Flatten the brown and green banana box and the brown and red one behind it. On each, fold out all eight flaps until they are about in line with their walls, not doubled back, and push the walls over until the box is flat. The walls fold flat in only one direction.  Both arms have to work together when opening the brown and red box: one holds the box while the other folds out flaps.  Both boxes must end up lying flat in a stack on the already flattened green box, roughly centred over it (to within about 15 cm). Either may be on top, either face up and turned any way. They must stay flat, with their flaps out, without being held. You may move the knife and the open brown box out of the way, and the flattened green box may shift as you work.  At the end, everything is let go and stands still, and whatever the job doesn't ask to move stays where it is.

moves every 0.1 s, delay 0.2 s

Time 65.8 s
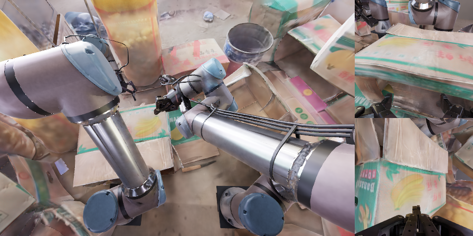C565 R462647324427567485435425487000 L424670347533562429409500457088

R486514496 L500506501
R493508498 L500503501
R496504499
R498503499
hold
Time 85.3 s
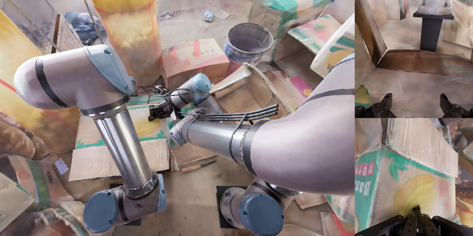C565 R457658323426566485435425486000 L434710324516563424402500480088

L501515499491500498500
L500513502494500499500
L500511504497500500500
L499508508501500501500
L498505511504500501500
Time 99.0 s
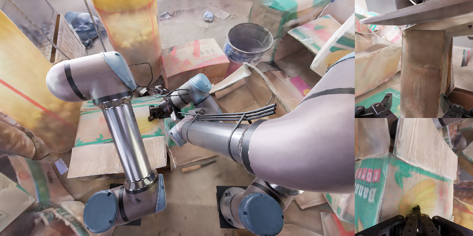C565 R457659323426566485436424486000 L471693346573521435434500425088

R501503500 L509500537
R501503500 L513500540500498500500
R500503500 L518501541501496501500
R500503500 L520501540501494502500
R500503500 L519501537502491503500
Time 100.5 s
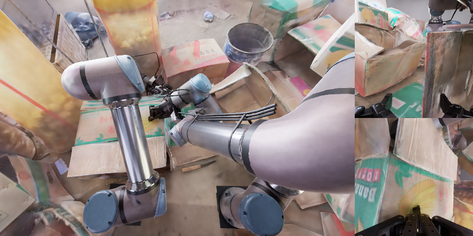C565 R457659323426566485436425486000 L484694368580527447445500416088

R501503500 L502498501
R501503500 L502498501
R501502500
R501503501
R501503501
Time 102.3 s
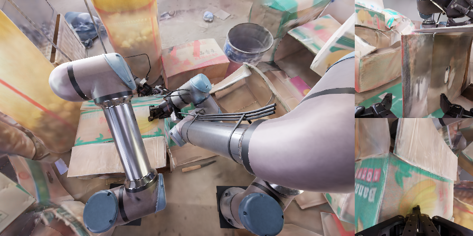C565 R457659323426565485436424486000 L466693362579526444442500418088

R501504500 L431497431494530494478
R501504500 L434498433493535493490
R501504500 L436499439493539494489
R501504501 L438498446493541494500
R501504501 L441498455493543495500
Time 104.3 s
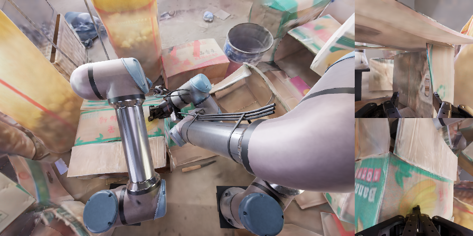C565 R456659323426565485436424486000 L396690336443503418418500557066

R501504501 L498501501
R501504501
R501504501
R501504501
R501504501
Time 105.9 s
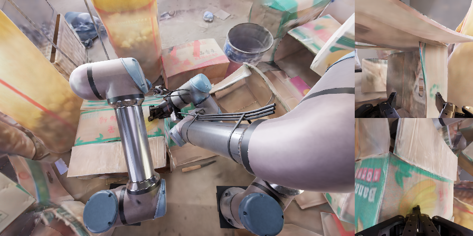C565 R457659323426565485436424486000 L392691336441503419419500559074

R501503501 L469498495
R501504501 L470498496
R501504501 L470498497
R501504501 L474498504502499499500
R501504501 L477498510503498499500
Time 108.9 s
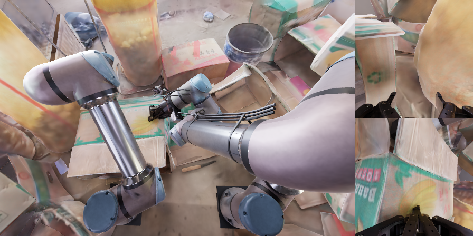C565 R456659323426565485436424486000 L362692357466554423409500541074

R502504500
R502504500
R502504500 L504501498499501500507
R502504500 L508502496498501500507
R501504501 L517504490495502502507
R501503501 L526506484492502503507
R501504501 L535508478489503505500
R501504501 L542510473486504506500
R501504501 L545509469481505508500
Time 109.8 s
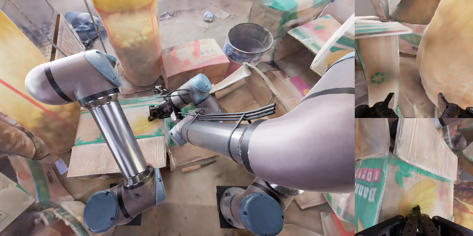C565 R457659323426565485436424486000 L366692355464550421409500542081

R501504501 L546507467478507510500
R501504501 L544503465475509512500
R501504501 L542501465472511514500
R502504501 L534499465473511514500
R502503501 L526499465475512514500
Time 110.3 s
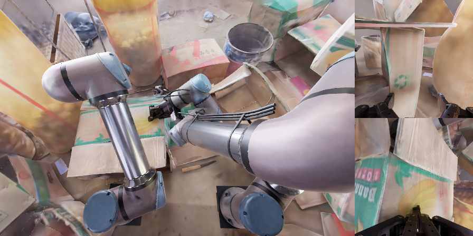C565 R456659323426565485436424486000 L379694345454529416412499548081

R502503501 L512499468480511511500
R502503500 L500499471484509509500
R502504500 L489500477489507506500
R501504501 L482500482493505504500
R501504501 L478501486496503502500
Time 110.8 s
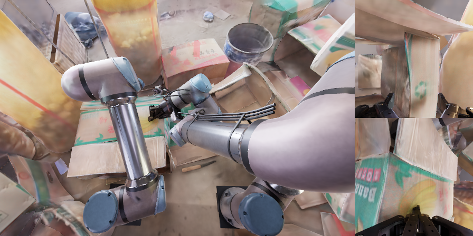C565 R457659323426565485436424486000 L382694335442503418418499558081

R501504501 L477501489
R501504501 L480501492
R501504501 L484501494
R501504501 L490500496
R502503501 L494500498
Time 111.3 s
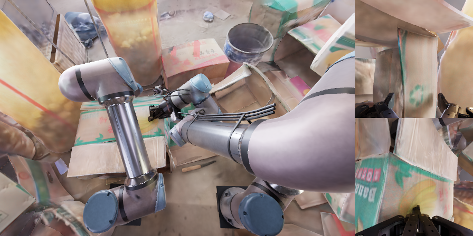C565 R456659323426565485436424486000 L376694332441500419419500559081

R502503501 L497500498
R502504500
R502504500
R502504500
R501504501
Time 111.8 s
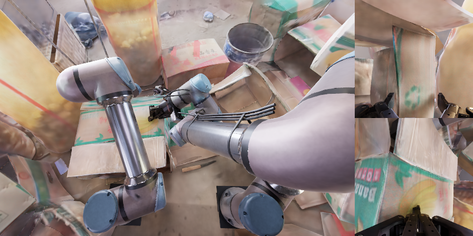C565 R457659323426565485436424486000 L375694332441500419419500559081

R501504501
R501504501
R501504501
R501504501
R501504501
R501503501
R502503501 L499500503
R502504501 L498500505
R502504501 L496500511501499499500
R502504500 L495501516
R502504501 L494502520503496497500
R502504501 L492503524506494496500
R502504501 L489503526510493494500
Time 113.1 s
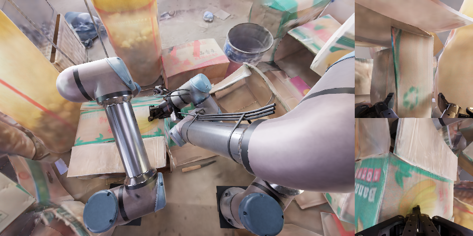C565 R456659323426565485436424486000 L375693335442501418418500558082

R502504500 L488504525513491492500
R502504500 L500500500500500500500
R502503500
R501503501 L501498496498502502500
R501503501 L502499496497502502500
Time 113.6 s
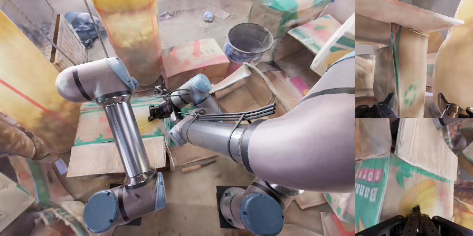C565 R457659323426565485436424486000 L374694338445506417416500555081

R501503501 L502500497
R501503501 L501501498
R501503501 L501502499
R501503501 L501502499
R501503501
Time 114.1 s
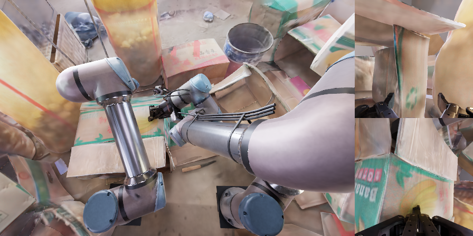C565 R457659323426565485436424486000 L374693337444504417417499556081

R502503501
R502503501
R502503501
R502503500
R501503500
R502504501
R502504501
R504505501 L501500501
R506505501 L502499501
R509505502 L504499501
R512505502 L506499501
R514505503 L507500501
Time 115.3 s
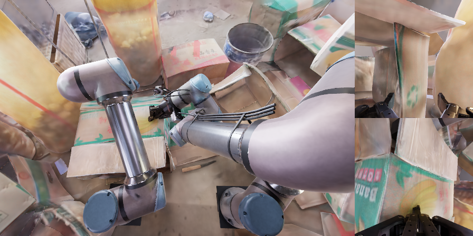C565 R457659323426565485436424486000 L375694337444504417417500556081

R515506503 L508500501
R513506503 L507499501
R512506503 L506499501
R509506503 L504499501
R507506502 L502499501
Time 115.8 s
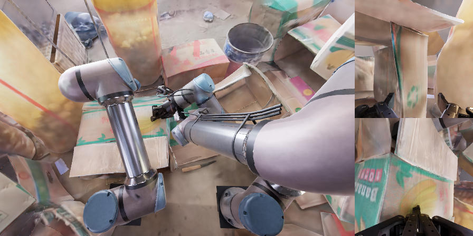C565 R460659323426565485436424486000 L377694337444504417417500556081

R505506502
R503506502
R502506502
R502506502
R502506502
R502506502
R502506502
R502506502
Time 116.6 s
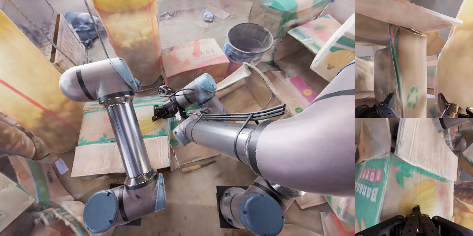C565 R461659323426565485436424486000 L377693338444504417417500556081

R502506502
R502506502
R502506502
R502506502 L500500501
R502506502 L499501501501500499500
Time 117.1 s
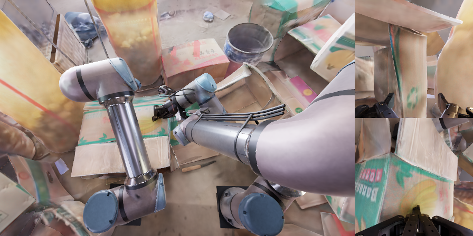C565 R461659323426565485436424486000 L377693338444504417417500556081

R502506502 L497501504
R502506502 L496501506502499498500
R502506502 L494500508503499498500
R502506502 L493500510503498498500
R502506502 L493500510504497498500
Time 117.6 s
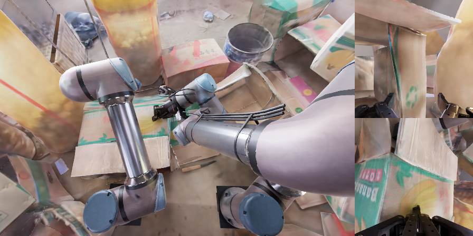C565 R461659323426565485436424486000 L377694339444505417417500556081

R502506502 L492500511505496497500
R502506502 L493500510505496497500
R502506502 L494500509505495497500
R502506502 L495499507505496497500
R502506502 L496499506504496498500
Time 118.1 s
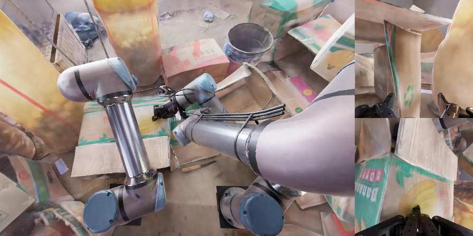C565 R461659323426565485436424486000 L375694342447510416415500553081

R502506502 L497499504503498499500
R502506502 L498499503
R502506502 L498499501
R502506502
R502506502
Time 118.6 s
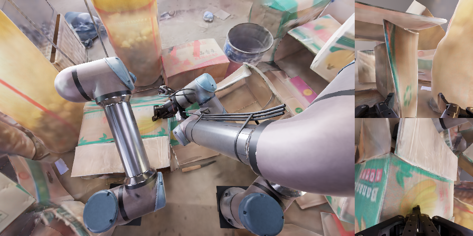C565 R461659323426565485436424486000 L374694343450514415414500551081

R502506502
R502506502
R502506502
R502506502
R502506502
R502506502
R502506502
R502506502
R502506502 L500501502501499499500
R502506502 L499501503503499498500
R502506502 L496501506507497496500
R502506502 L494501510511496495500
R502506502 L491501512514495493500
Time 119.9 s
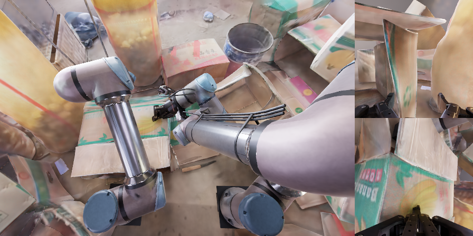C565 R461659323426565485436424486000 L374694344451517415413500550081

R502506502 L488502514516495492500
R502506502 L486502516519496491500
R502506502 L483502517520496490500
R502506502 L482502517519499491500
R502506502 L481501516517501492500
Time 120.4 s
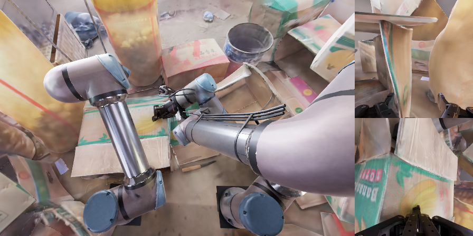C565 R461659323426565485436424486000 L371694347457533416411500546081

R502506502 L480501515513503494500
R502506502 L480501514510505495500
R502506502 L482500511506505497500
R502506502 L485500509504505498500
R502506502 L490500506502504499500
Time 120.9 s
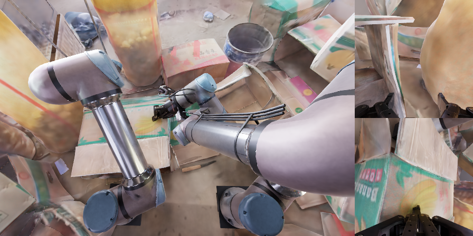C565 R461659323426565485436424486000 L365695352458549423412500548081

R502506502 L494500504
R502506502 L497500502
R502506502 L498500501
R502506502
R502506502
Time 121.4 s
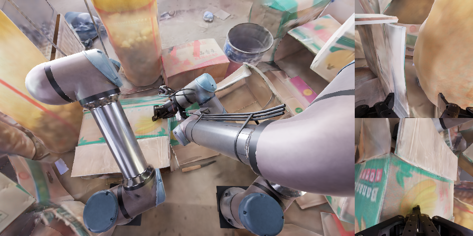C565 R461659323426565485436424486000 L363695354456550425414500551081

R502506502
R502506502
R502506502
R502506502
R502506502
R502506502
R502506502
R502502502 L502498505502497499500
R502497502 L503497510503495499500
R502484502 L506493523506489498500
R502471502 L508491534509484497500
R505462511500503499500 L515485540513479495500
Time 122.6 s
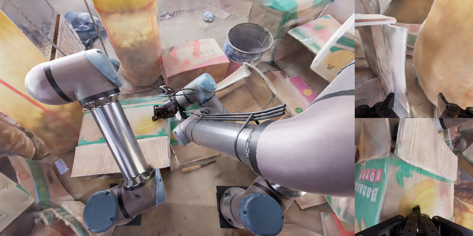C565 R462658323427566485435425487000 L363694356460552425412499547081

R507456519501505500500 L521479544516475494500
R518460542501512499500 L531466540521472494500
R527466562500518498500 L539455535525470494500
R535471578500523497500 L540438526529474494460
R539476587500526497500 L538422520531479495460
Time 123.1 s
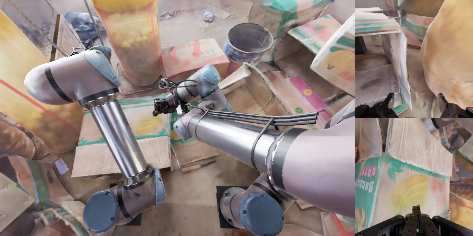C565 R466648332427567491433426493000 L371686367483567428403499523081

R543478594500528497500 L532411511532486496460
R545480599500529497500 L527403504532491497490
R545484600500528497500 L520410494529490499460
R544487600500527497500 L514419486527486501460
R541497601500526497500 L507440474522477503460
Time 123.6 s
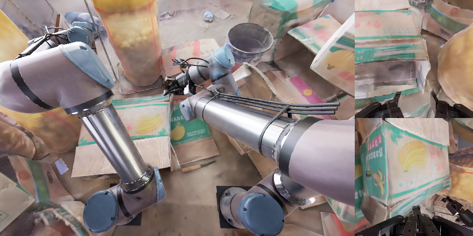C565 R480642359430570511431429513000 L380660370496588452400499506042

R539506603500524497500 L500458465518468504460
R535515603500522497500 L495473457514461505467
R533521602500521498500 L492483453512457505479
R532525603499520498500 L491488451511454505493
R531528605499520498500 L490490450510453505500
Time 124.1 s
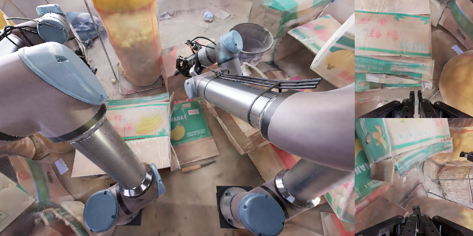C565 R492645389437573527434431530000 L379647359506595470404497473001

R531529604499520498500 L489492449510452504500
R530529603499519498500 L489493449510452504500
R530529601500519498500 L488498449508452504500
R529529599500519498500 L488503449507452504500
R524524583500516499500 L487509448504452504500
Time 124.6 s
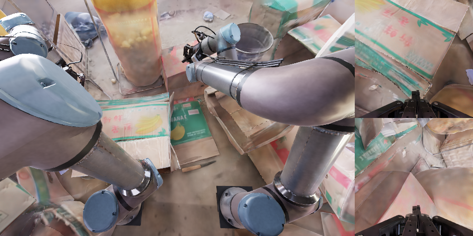C565 R501653417444574537439433543000 L376644346512598483426498433001

R520519566500512499500 L486514448503451503500
R513511544500508500500 L486517447502451503500
R508506527500505500500 L485518447501451502500
R504502515 L486521449501453502500
R502500508 L486523451501455502500
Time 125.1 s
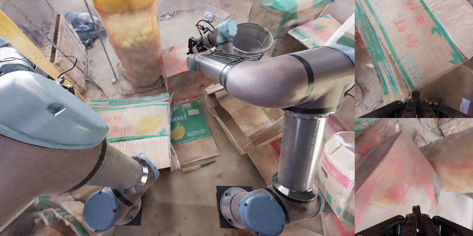C565 R508659438451575544445434551000 L370648328514599495473499404001

R501499504 L489531461501465501500
R500498502 L491539470500474501500
R500498501 L494546479500484501500
L496551486500491500500
L497547491500495500500
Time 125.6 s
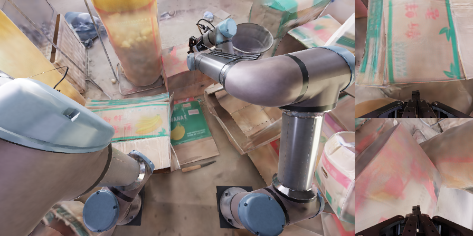C565 R509660439452575545446434552000 L367656318514599500506500400001

L498540495
L499528497
L500518499
L500510499
L501506500
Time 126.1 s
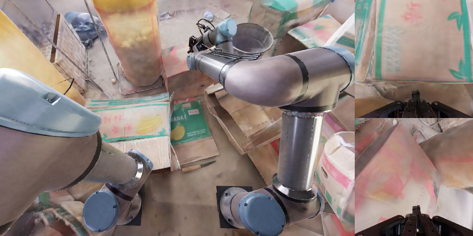C565 R509659439452575545446434552000 L366667315513599501511500401001

L501504500
L501503500
L501502500
hold
hold
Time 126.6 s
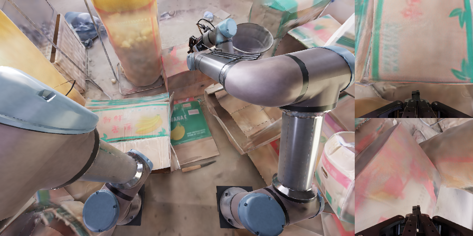C565 R509659439452575545446434552000 L366669315513599501511500401001

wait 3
L505500501
L510500502
L525502504
L539502506
L549505507
L556507508500500501500
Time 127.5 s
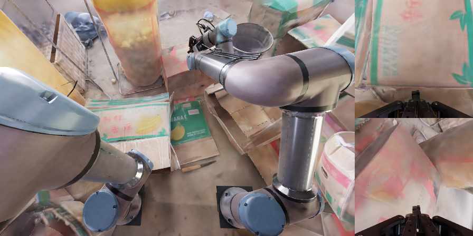C565 R509659439452575545446434552000 L370670316514599501511499401001

L561512509500500502500
L563515509500500503500
L562519509500500504500
L560522508500501504500
L558526507499501505500
